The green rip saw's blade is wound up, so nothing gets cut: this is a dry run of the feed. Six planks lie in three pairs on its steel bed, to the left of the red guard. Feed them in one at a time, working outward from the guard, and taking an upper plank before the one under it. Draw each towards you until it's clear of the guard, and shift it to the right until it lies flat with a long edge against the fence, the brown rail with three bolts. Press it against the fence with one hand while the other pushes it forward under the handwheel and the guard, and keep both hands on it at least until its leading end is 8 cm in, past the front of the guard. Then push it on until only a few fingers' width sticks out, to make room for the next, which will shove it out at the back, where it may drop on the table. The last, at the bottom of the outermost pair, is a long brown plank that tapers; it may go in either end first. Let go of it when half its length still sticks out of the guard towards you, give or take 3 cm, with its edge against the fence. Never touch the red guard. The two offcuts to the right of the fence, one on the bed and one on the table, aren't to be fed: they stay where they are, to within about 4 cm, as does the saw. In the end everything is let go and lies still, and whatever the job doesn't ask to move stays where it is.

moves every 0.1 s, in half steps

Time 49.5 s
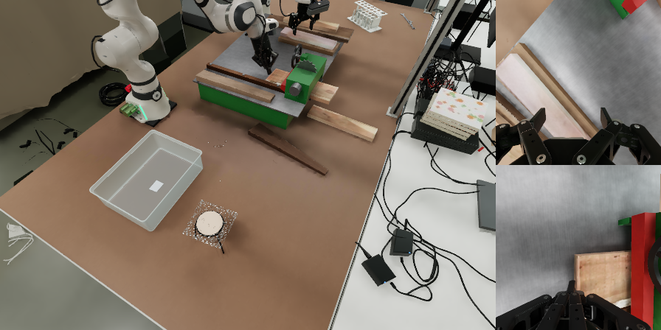C553 R525687521530594485582466453000e422555490 L566669579504599510409508459087e538564683

R559514473498496506500 L524492567489446498500
R563516471497496508500 L523492569489444498500
R558514475497496508500 L523492569491444499500
R550514477497496508500 L523494569490444501500
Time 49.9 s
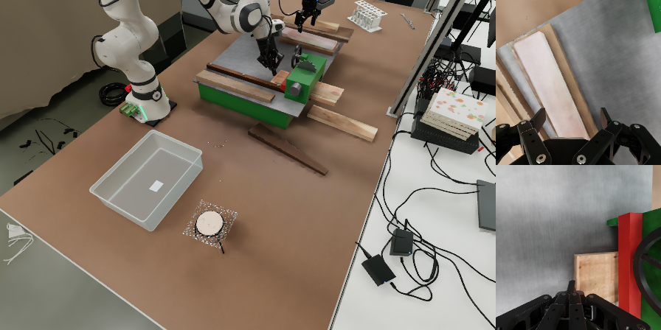C553 R531686519530594485582467453000e425557488 L571669586502600507424506435087e537561689

R528510489498496506500 L523494564490448501500
R508506498498498506500 L522494563491450499500
R474494515497498505500 L515494555491458499500
R446480530497498505500 L510494549492464497500
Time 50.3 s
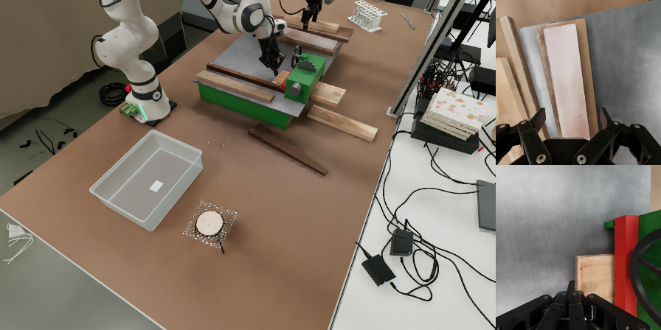C553 R532686520529595486582468454000e425557488 L576669592500600504441503419087e535558694

R403466545492498497500 L503494540494472498500
R372452549486498489500 L500496533494480498500
R353444549480500476500 L497496524496486500500
R346438542475502468500 L494496520496492500500
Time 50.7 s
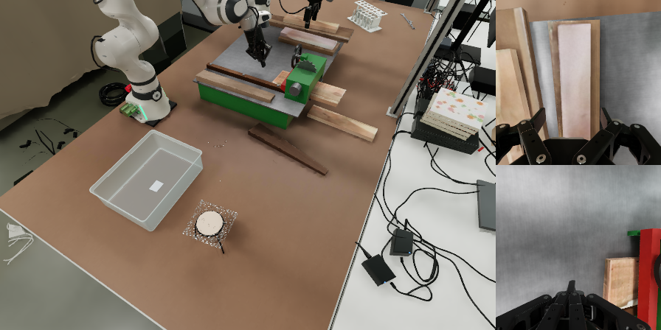C553 R515682531533593485582464456000e409552498 L577669594500600502449502414087e533557696

R343432538477504469500 L494496517497494501500
R348426539483504475500 L495496516
R355418546493504489500 L495496516
R360416549502502501500 L498496515
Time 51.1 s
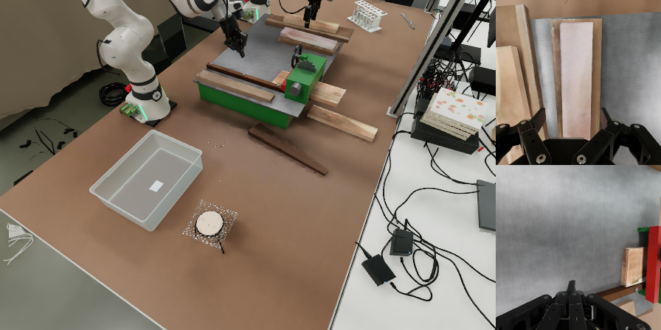C553 R492675540540589478578454457000e379552510 L576669595500600502450501413087e533557697

R367420553506500513500 L498498511
R372430557511498521500 L498498506
R389446553509498523500
R403460545508496521500
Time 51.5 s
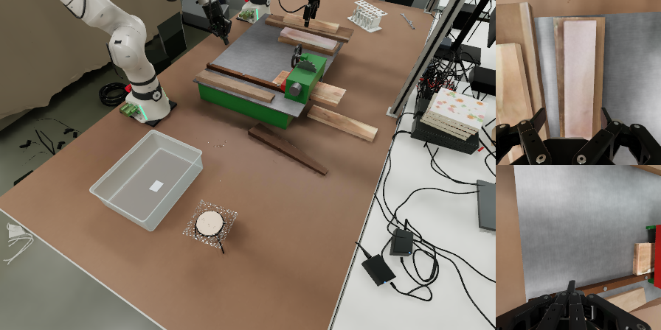C553 R474665548534592482580461454000e360555502 L576668597500600501451501413087e531556699

R428472535505496518500
R447480528504496517500 L500502496
R465488518503496514500 L500502496
R477492514501496513500 L500502496
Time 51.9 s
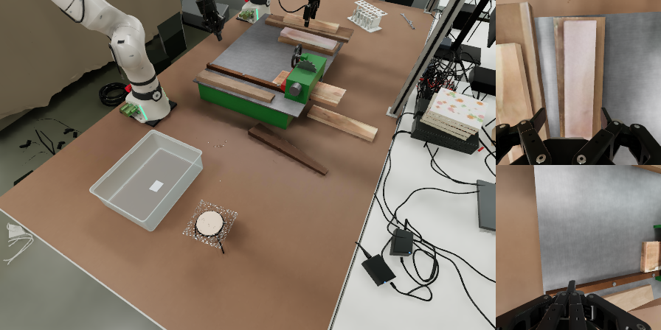C553 R468662551532593484581464453000e356557498 L576668597500600501451501413087e531556699

R483494513503496511500 L500502496
R484496514501496510500 L500502496
R484496514501494510500 L500502496
R484496514501494510500 L500502496
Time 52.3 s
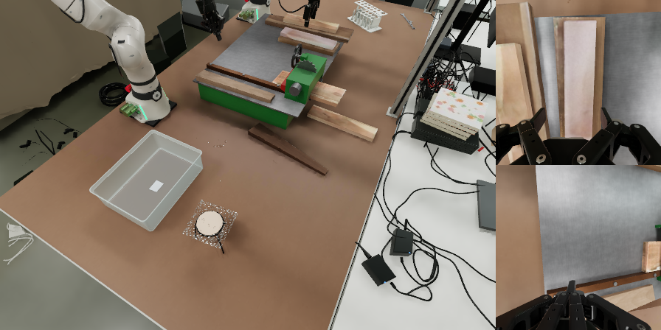C553 R467662551530594484582466454000e356557498 L576668597500600501451501413087e531556699

R487496513501496510500 L500502496
R494496510500498507500 L500502496
R497498508
R500502504
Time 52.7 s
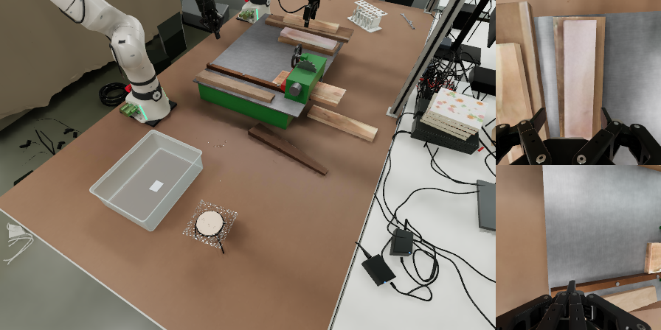C553 R466661552528595485583468455000e356557497 L576668597500600501451501413087e532556698

R501506503
R501506503
R502504501
hold
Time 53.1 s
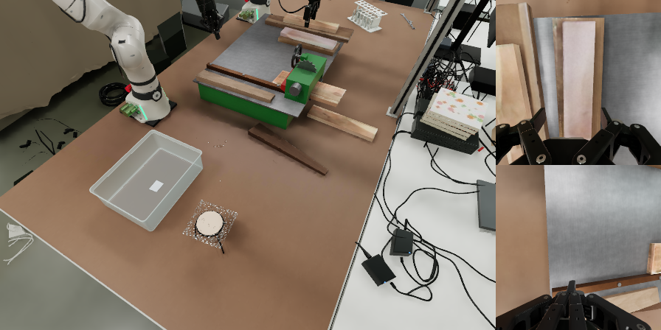C553 R466662552527595485584469455000e357556497 L576668596500600501451501413087e532556698

hold
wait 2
L501510498
L503520495500502500500
L507542488498504499500
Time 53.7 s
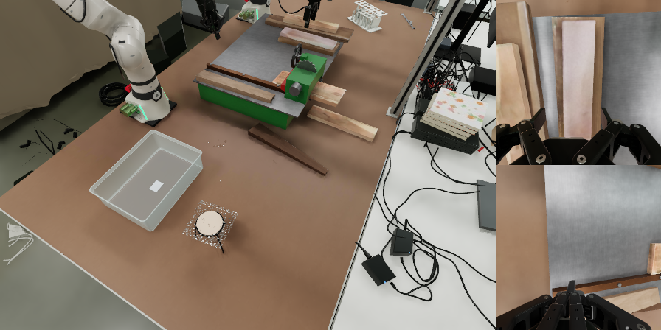C553 R466662553527595485584469455000e357556497 L576670596500600501451501413087e533557697

L513562482497506498500
L514572485499506497500
L513574491
L509568496
